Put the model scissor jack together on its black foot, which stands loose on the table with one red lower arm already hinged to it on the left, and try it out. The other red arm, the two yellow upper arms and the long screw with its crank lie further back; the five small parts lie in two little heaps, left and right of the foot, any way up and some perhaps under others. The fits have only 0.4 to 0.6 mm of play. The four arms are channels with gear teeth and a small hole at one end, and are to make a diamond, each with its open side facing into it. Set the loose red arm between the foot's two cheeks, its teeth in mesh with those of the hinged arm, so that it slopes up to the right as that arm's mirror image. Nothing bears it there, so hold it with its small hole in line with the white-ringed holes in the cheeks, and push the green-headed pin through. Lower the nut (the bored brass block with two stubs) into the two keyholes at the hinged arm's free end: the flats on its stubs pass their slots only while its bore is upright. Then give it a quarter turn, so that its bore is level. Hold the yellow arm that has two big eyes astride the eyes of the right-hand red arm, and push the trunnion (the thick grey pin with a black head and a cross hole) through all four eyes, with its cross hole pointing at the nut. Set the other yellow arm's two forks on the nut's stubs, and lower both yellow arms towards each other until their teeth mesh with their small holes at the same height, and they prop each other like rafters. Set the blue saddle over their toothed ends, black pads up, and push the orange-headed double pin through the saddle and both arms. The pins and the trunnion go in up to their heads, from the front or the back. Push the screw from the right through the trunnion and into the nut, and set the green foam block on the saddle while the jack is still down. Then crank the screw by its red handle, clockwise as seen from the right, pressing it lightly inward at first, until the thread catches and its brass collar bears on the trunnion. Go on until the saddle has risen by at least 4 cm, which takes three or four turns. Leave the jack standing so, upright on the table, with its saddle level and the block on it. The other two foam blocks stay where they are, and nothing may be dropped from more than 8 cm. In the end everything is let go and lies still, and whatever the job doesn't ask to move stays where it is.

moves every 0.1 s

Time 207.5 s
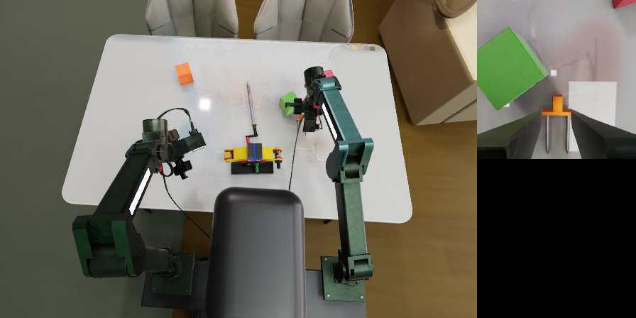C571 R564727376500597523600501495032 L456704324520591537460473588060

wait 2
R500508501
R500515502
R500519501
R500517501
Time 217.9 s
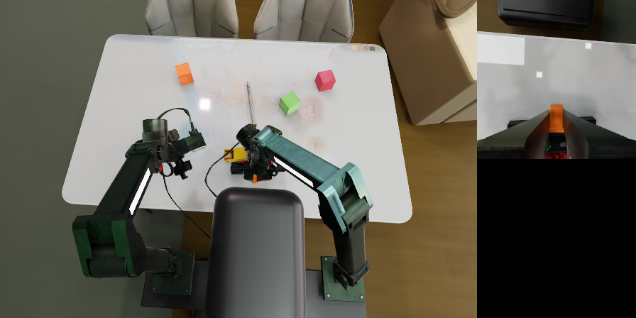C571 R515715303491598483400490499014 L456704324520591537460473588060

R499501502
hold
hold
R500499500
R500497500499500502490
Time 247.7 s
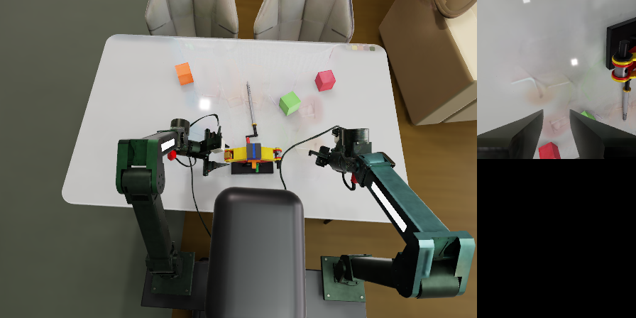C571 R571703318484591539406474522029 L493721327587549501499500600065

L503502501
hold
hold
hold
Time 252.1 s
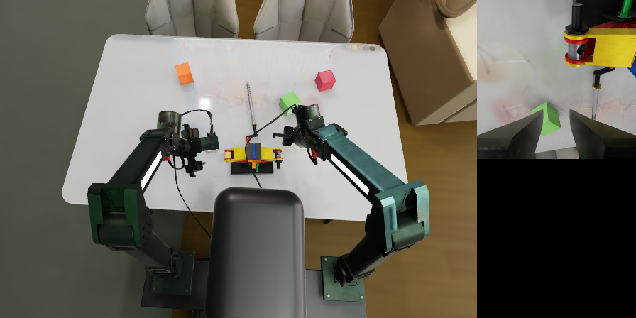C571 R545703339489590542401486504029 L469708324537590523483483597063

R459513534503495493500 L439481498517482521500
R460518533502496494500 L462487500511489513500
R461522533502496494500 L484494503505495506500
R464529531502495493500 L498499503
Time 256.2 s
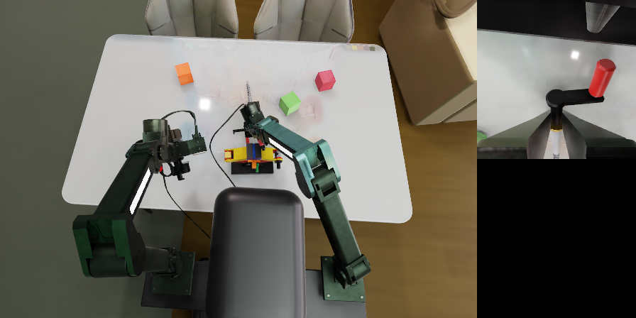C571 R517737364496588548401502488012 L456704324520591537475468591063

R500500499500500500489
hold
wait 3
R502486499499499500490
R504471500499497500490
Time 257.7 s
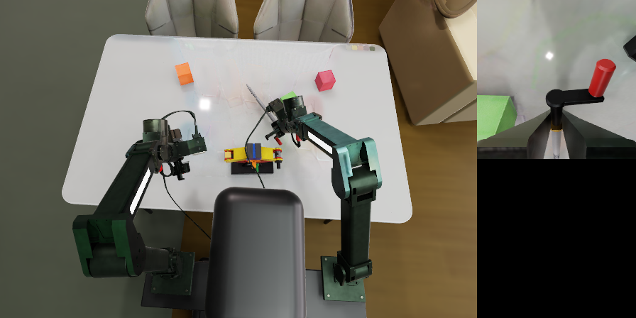C571 R539728362478588543415505447012 L456704324520591537475468591063

R496491506503499502490
R498491506503500502490
R498493505
R498495503
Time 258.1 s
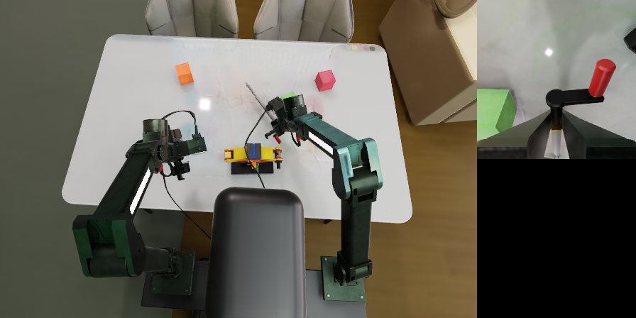C571 R538726363477586544416505447012 L456704324520591537475468591063

R499498502
R499498501
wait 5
R520495490501487499490
R539490479503475498490
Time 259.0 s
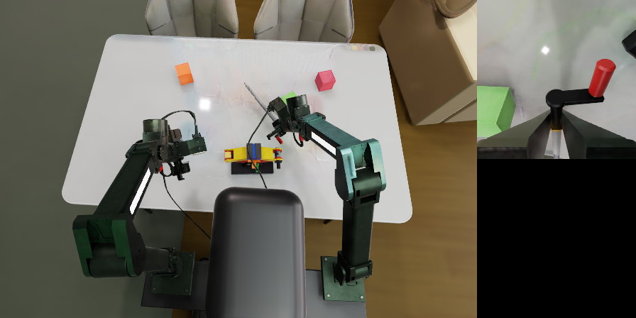C571 R541724361472586543420504440012 L456704324520591537475468591063

R555491473504471498490
R556496470503472497490
R550500466502472498490
R548501464501473499490
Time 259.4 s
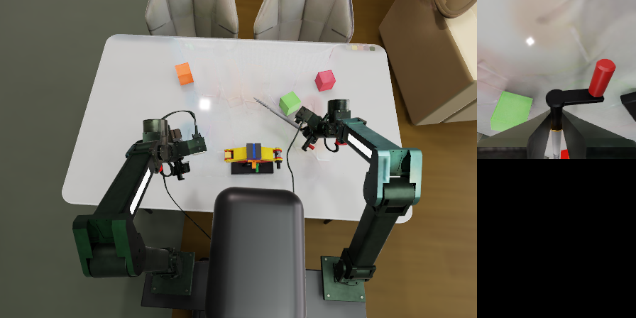C571 R563721352461584537443510419012 L456704324520591537475468591063

R548503463501474499490
R549504462501475499490
R547505461500473500490
R546506461500472501490
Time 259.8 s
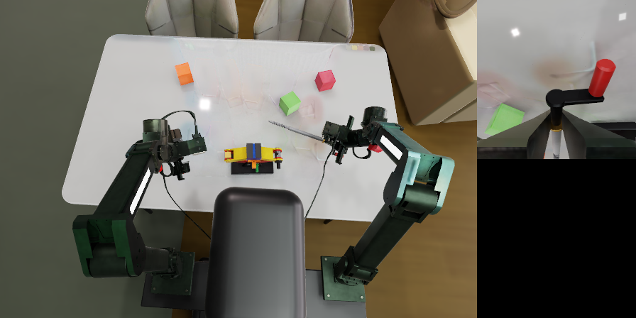C571 R582721342455585529464513407012 L456704324520591537475468591063

R545509462501468501490
R543512460501465501490
R522508470499475502490
R502504481498487503490
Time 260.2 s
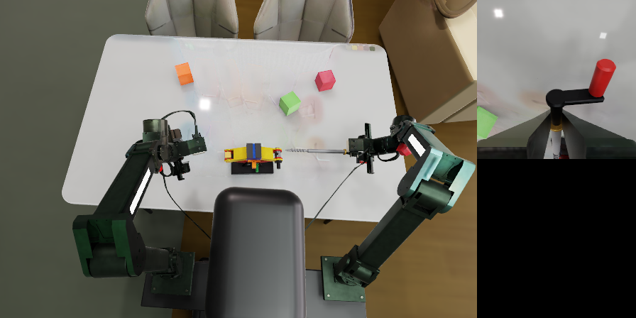C571 R600724333450585516499518402012 L456704324520591537475468591063

R490501490497495504490
R491502492497498504490
R493502491496499504490
R493502492496499504490
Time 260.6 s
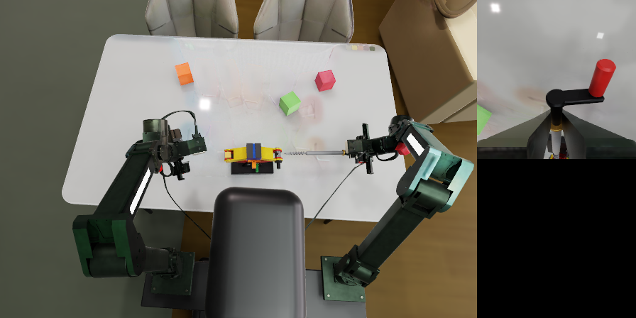C571 R599724332448585514502518402012 L456704324520591537475468591063

R495501493497500503490
R497500497
R498500498
R499500498
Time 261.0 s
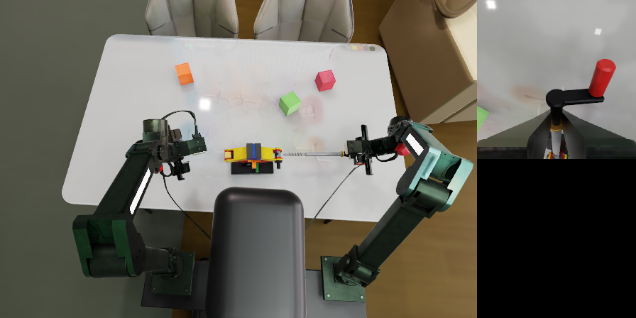C571 R598724331447584513502516401012 L456704324520591537475468591063

hold
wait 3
R499499500
R498499500
R497499501
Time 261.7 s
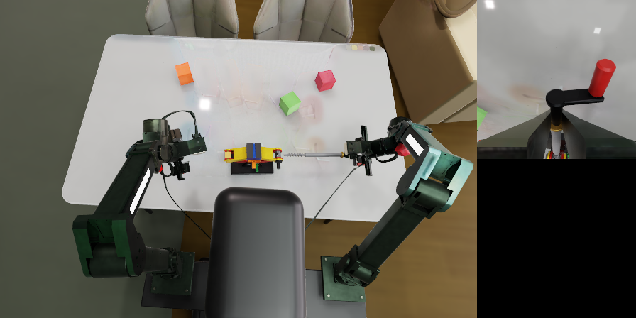C571 R597724330447584512501515401012 L456704324520591537475468591063

R497500501
R495500501
R493500501
R492499502
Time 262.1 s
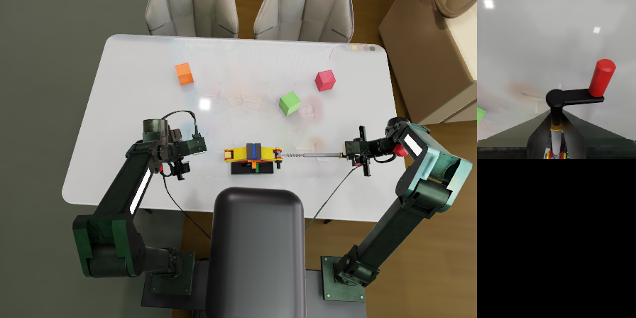C571 R596724330447584512501515401012 L456704324520591537475468591063

R492499503
R490499502
R488500501
R485500501
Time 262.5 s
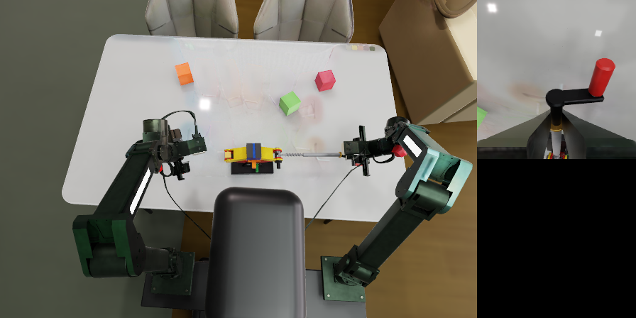C571 R596724330449585514501516401012 L456704324520591537475468591063

R482500501
R479499501500498504490
R477498501500498505490
R475497500500498506490
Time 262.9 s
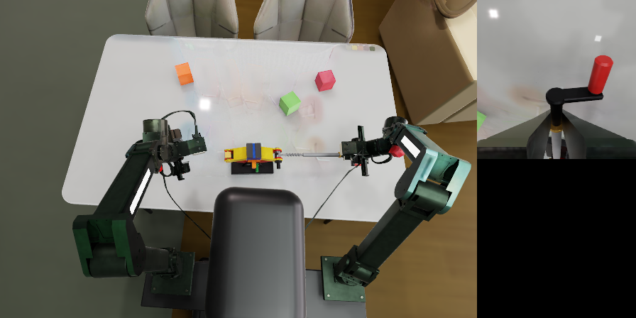C571 R596725331452587514501516401012 L456704324520591537475468591063

R472496500500498507490
R469495500500498508490
R468495500500498509490
R468494500500497510490
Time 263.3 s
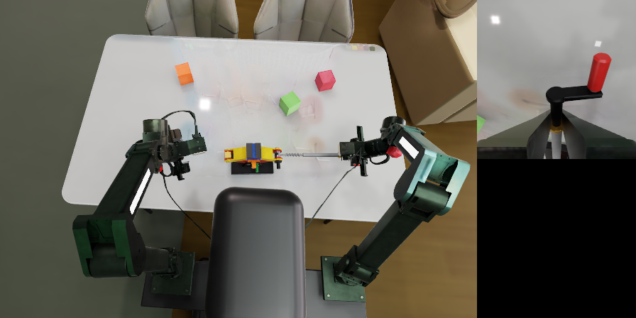C571 R596725331455588515501517401012 L456704324520591537475468591063

R468493500499497511490
R468493500499497511490
R468493499499497511490
R468493499500497512490
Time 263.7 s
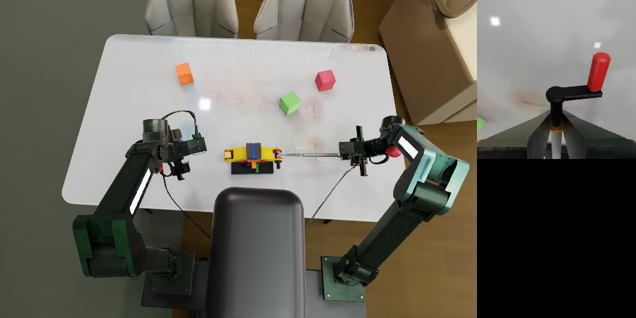C571 R596725331456589515501517401012 L456704324520591537475468591063

R468492499500497512490
R468493499500497512490
R468493499500497512490
R468493499500497512490
R468492499499497512490
R468492500499497512490
R468492499499497512490
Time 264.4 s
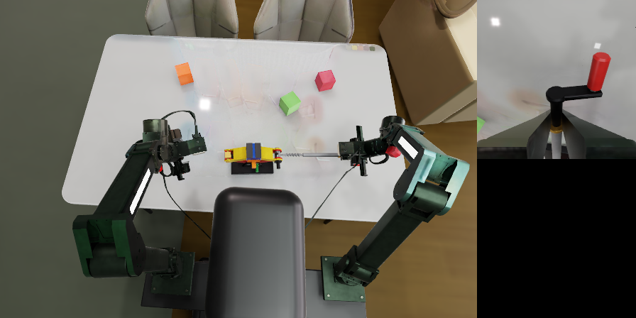C571 R596725331457589515501517401012 L456704324520591537475468591063

R468493499500497513490
R500500500500500500490
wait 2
R497500500
R497500500
R500500500
R503499500
R505499500
R504500500
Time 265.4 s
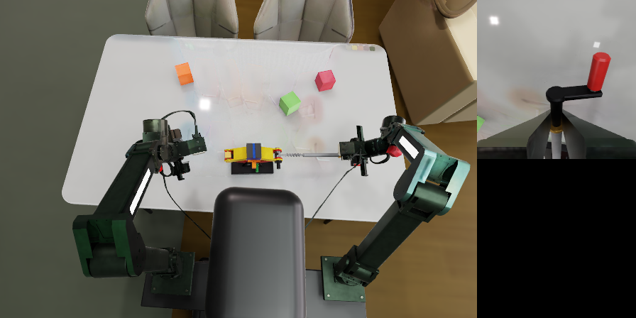C571 R596725330456589514501516401012 L456704324520591537475468591063

R504501501
R504501501
R504501502
R504501502
R504501502
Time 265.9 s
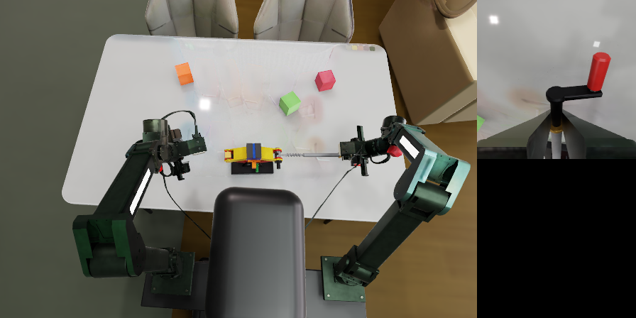C571 R596725330455588514501516401012 L456704324520591537475468591063

R504501501
R503501501
R502501501
hold
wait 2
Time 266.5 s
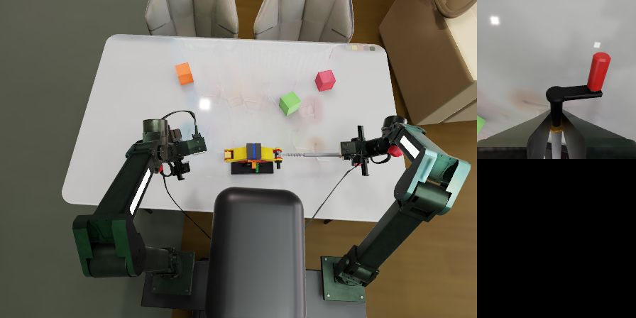C571 R597725331456589514501516401012 L456704324520591537475468591063

hold
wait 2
R503498499500499506490
R505496499500497512490
R503496498499498511490
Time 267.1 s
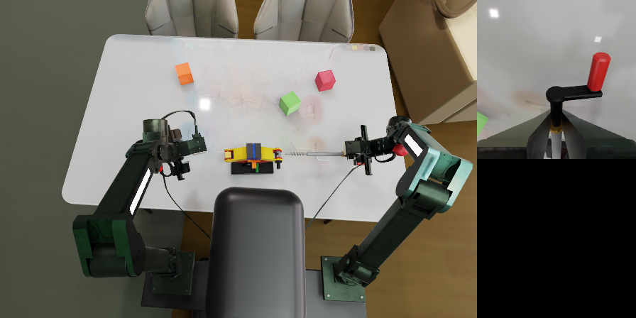C571 R599725331450586514502517401012 L456704324520591537475468591063

R497496497499499506490
R494497498
R495497499
R496497499
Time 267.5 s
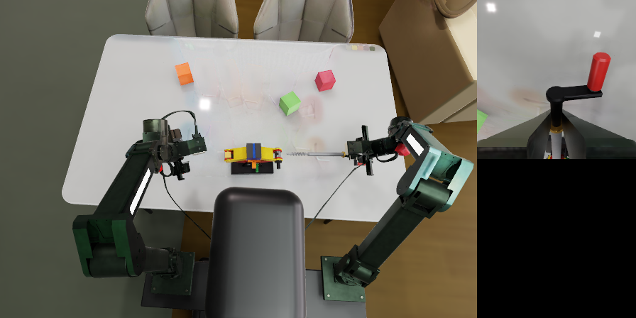C571 R599725331448585513502516401012 L456704324520591537475468591063

R496498499
R497498499
R498498499
hold
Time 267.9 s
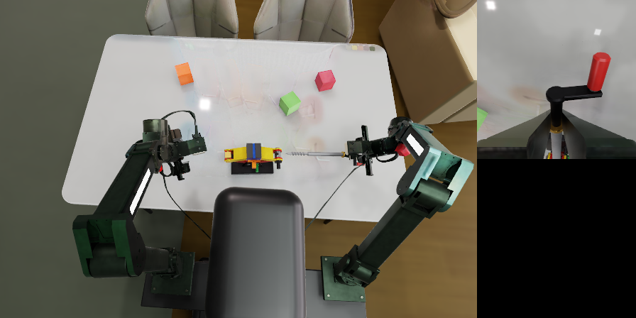C571 R598724331447584513502516401012 L456704324520591537475468591063

hold
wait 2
R500500500500501492490
R500501500500503484490
R502501503501502486490
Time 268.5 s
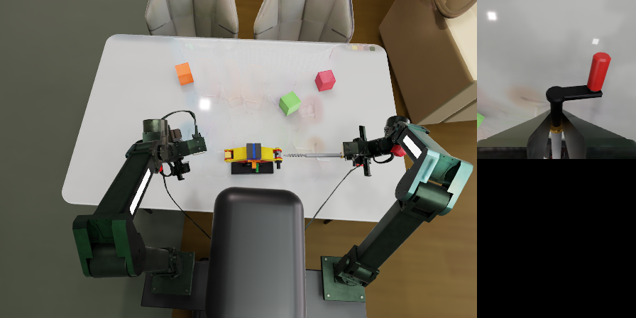C571 R597723330455588513503516401012 L456704324520591537475468591063

R505502504501502493490
R507503501500502497490
R506503500
R504502501
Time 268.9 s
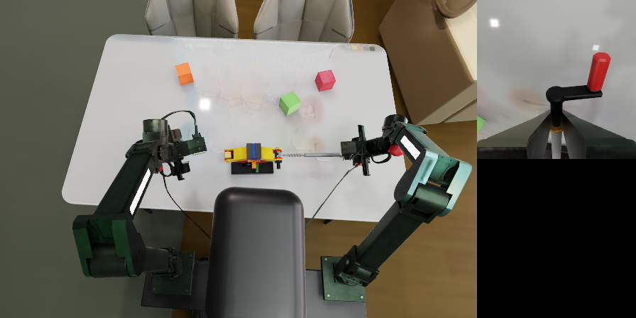C571 R597724330458590514502516401012 L456704324520591537475468591063

R504501501
R503501501
R502501501
hold
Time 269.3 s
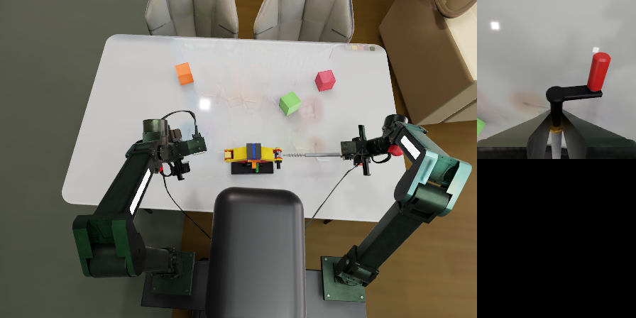C571 R598724331459590514502516401012 L456704324520591537475468591063

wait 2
R499500500
R498500500
R497500500
R495500500
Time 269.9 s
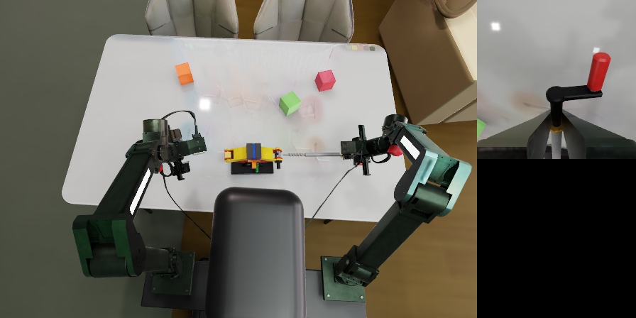C571 R598724331459590514501516401012 L456704324520591537475468591063

R493499499
R492498499
R491499499
R491500500
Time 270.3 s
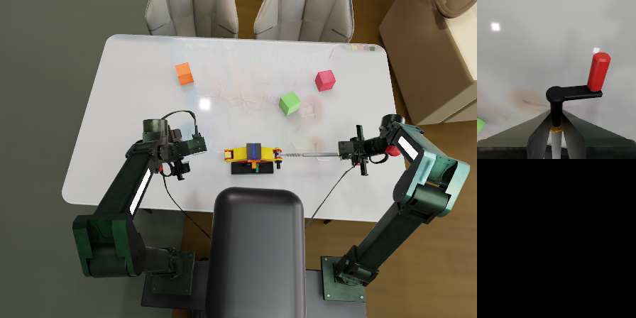C571 R596724331460590514501516401012 L456704324520591537475468591063

R490500501
R487500501
R488499501
R489497500
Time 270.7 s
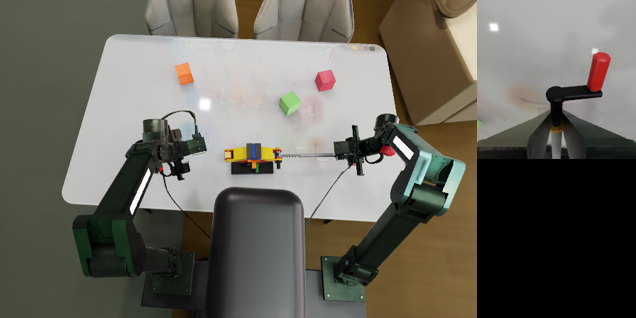C571 R593725331461591513502515401012 L456704324520591537475468591063

R489497500
R488496500
R488497500
R485498500
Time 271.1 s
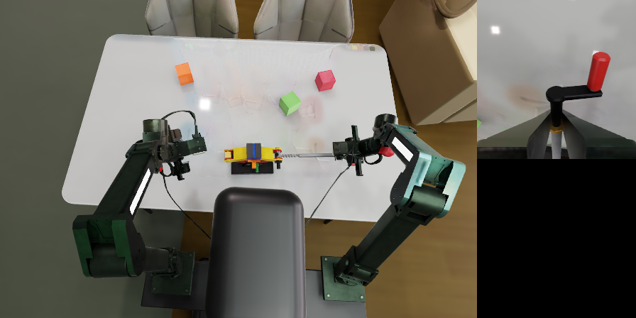C571 R592724330463592514501516401012 L456704324520591537475468591063

R482498501
R480498501500499503490
R481497501500499505490
R481497501500499506490
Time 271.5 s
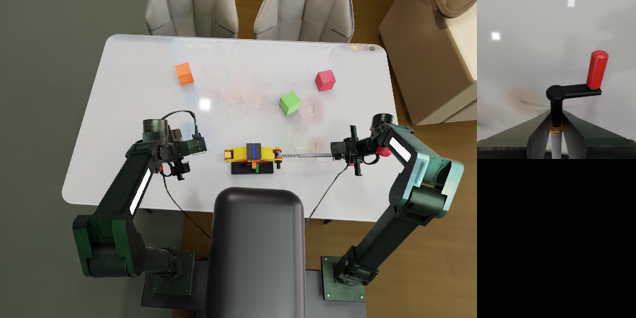C571 R592725330466593514502515401012 L456704324520591537475468591063

R480496500501499507490
R481496500501499507490
R481496501501498508490
R481496501500498508490
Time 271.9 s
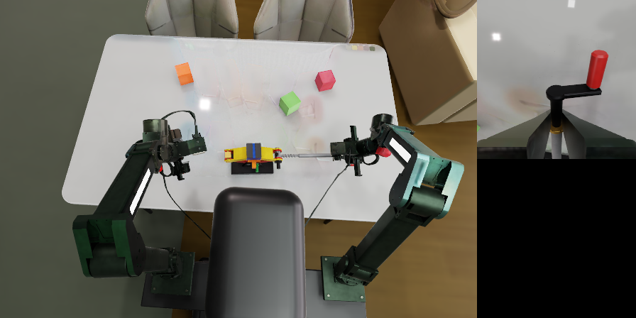C571 R592725330467593514501516401012 L456704324520591537475468591063

R481496501500498508490
R481496501501498508490
R481496501501499508490
R481496501501499508490
R481496501500499508490
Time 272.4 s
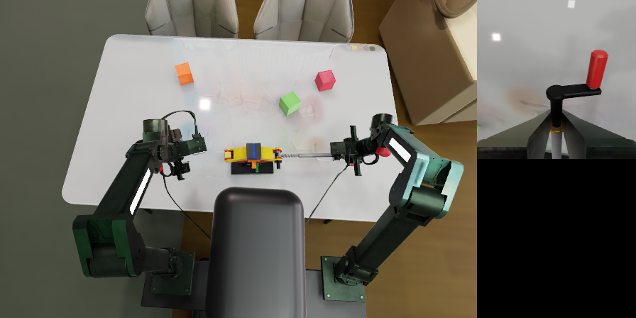C571 R592725330467593514501516401012 L456704324520591537475468591063

R481496500500498508490
R481496500500498508490
R481496500501498508490
R481496500501498508490
R489497501500499507490
R496497500500499505490
R501497500500499504490
R505498500501499503490
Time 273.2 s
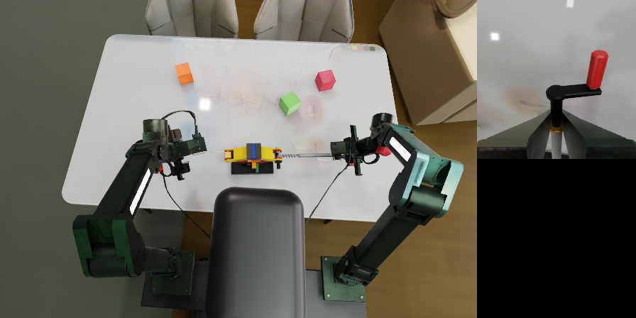C571 R592725330466593513502515401012 L456704324520591537475468591063

R508499500
R507499500
R510499500500500499490
R512499500
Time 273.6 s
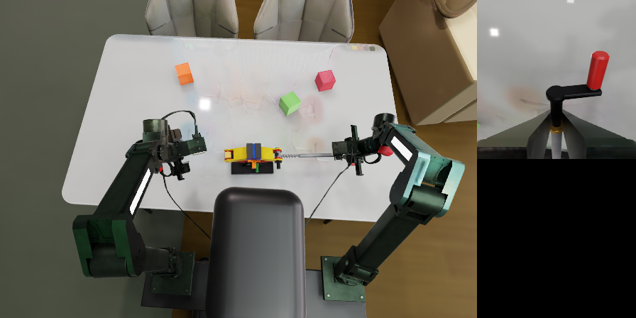C571 R593724330464592513502515401012 L456704324520591537475468591063

R515500500500501497490
R518501499500501496490
R517502499500501496490
R515502499500501496490
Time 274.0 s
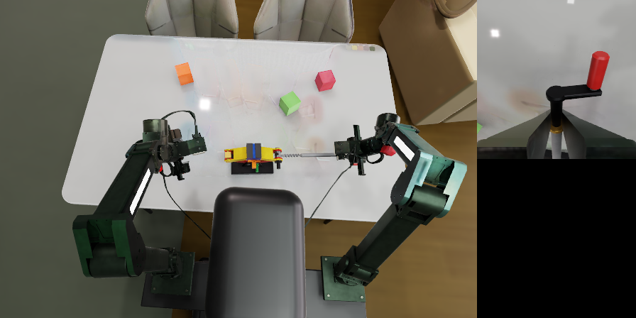C571 R595724330464592514502515401012 L456704324520591537475468591063

R513502499500500496490
R512502500500500496490
R512502499500500496490
R512502499500500496490
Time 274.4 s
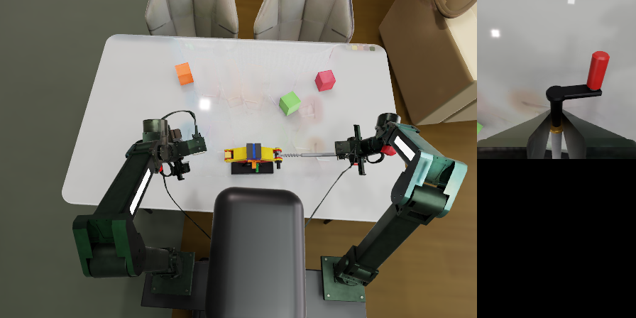C571 R595724331464592514502516401012 L456704324520591537475468591063

R511502499500500496490
R510502499500500497490
R506501500
R504501500
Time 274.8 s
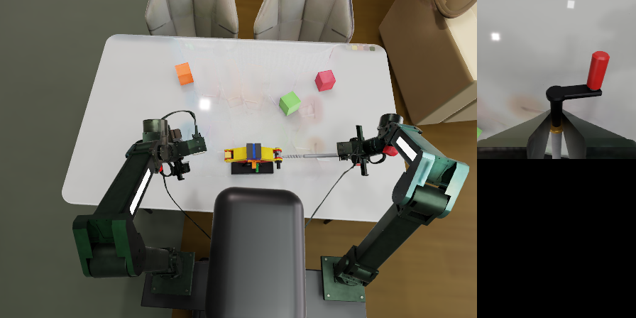C571 R597724330467593514502515401012 L456704324520591537475468591063

hold
hold
hold
R500499501500500504490
R500498502500499508490
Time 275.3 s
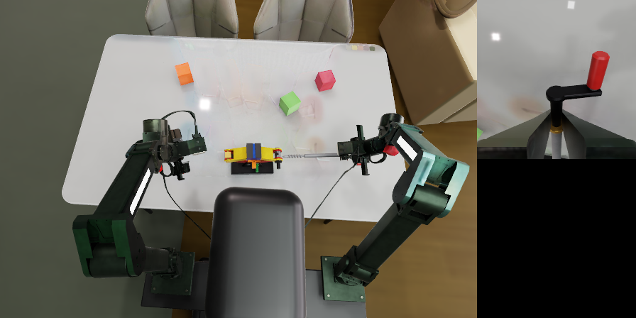C571 R598725331465593514502516401012 L456704324520591537475468591063

R499498500499500508490
R496498499499500505490
R495498498
R496498499
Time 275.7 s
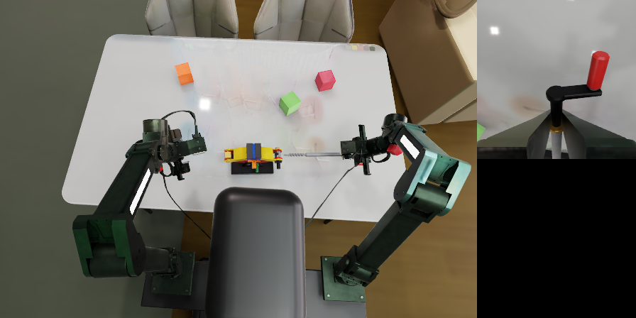C571 R599724331462591513501515401012 L456704324520591537475468591063

R496499500
R496498500
R497499500
R498499499
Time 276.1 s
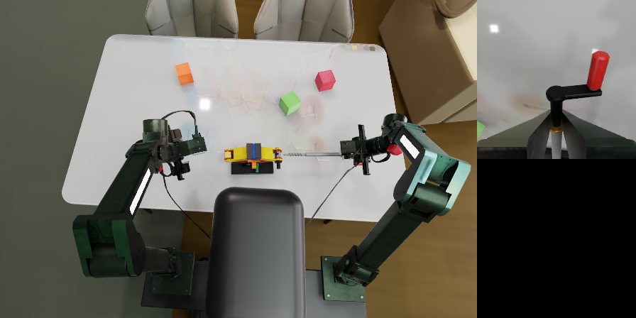C571 R598724331461591513501515401012 L456704324520591537475468591063

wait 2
R500500500500500498490
R500500500500500496490
R501500500500501496490
R502500501500501497490
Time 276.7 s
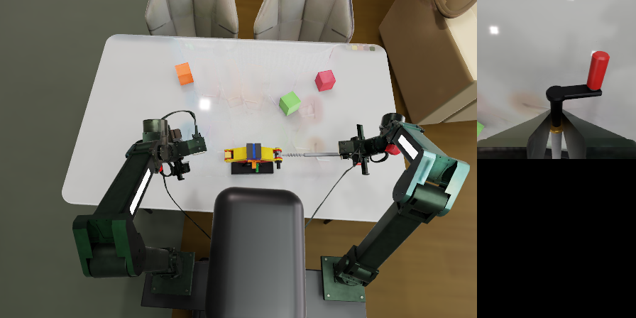C571 R597724331462592513502515401012 L456704324520591537475468591063

R503500500
R503501500
R503500500
R502500500
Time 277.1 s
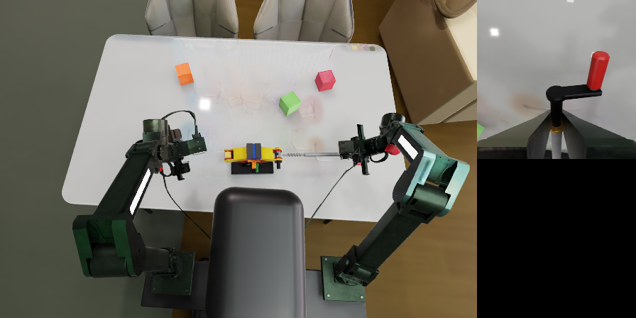C571 R597724331463592513502515401012 L456704324520591537475468591063

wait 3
R500500500
R499500500
R497500500
R497500500
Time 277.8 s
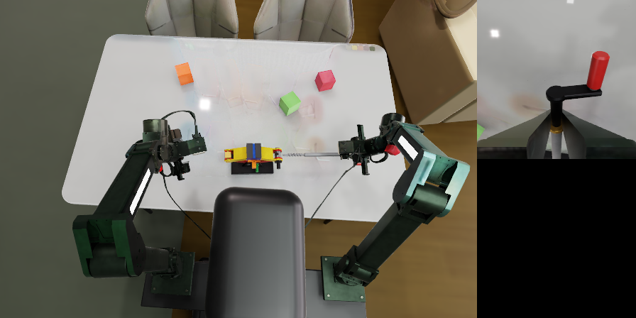C571 R597724331464592513501515401012 L456704324520591537475468591063

R494499500
R492498498
R492499500
R492501501
